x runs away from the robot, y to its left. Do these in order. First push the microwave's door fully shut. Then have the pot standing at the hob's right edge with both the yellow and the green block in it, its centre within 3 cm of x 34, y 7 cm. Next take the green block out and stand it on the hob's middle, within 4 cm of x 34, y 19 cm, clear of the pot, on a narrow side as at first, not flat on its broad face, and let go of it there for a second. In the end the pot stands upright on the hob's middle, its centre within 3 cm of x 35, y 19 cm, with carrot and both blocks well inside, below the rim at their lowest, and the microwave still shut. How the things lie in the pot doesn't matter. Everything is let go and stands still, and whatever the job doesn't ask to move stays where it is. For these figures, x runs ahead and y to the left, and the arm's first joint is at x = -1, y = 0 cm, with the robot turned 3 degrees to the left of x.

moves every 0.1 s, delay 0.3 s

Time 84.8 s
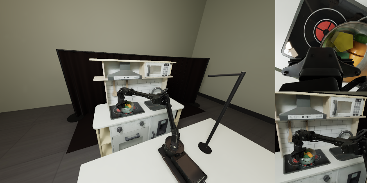C522 R471594387489599512433501426018

R501499498498501500500
R501499498
R501502499
R501503499
R500503499
R500503499
R500503498
R501504498
R501504499
R501503499
R500503498
R500503498
R501504498
R501504499
R501503499
R500503498
R500503498
R501503499
R501504499
R501504499
R501504498
R501504498
R500503499
R500503499
R500503498
R500503498
R501497498499501498500
R501491497498501496500
R502473495499501498507
R503459494500501500507
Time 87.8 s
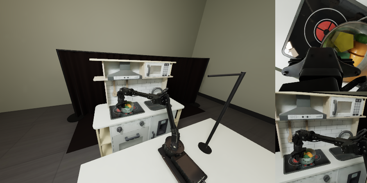C522 R471594387489599511433501426018

R508467485500501499516
R512477477499501499513
R512485473499500498518
R511488475499500498512
R508492482499500499511
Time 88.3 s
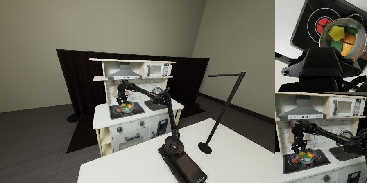C522 R474580384490599510432501427032

R506495487500500499505
R502499495500500499500
R497501499500499501500
R497502500
R499503499
